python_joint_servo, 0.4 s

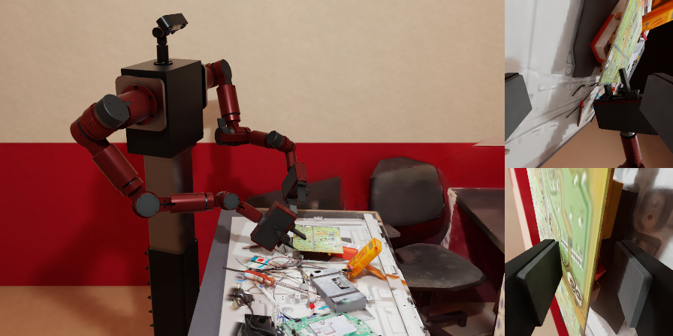R joints 126 -96 47 54 0 -33 -66, 589 -191 66, 75 35 -57, -52 -24 -82, 36. L joints -111 -113 119 -67 -26 50 -62, 531 9 107, 35 -76 -55, 45 -38 81, 78. Camera 990 -1736 911, -32 88 -34, 94 34 0
right.servo_j([2.204, -1.673, 0.821, 0.942, 0.005, -0.569, -1.146])
right.gripper.move(0.036)
left.servo_j([-1.943, -1.967, 2.070, -1.167, -0.462, 0.865, -1.081])
left.gripper.move(0.078)

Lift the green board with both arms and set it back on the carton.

right.servo_j([2.131, -1.684, 0.890, 0.944, -0.164, -0.403, -1.091])
right.gripper.move(0.000)
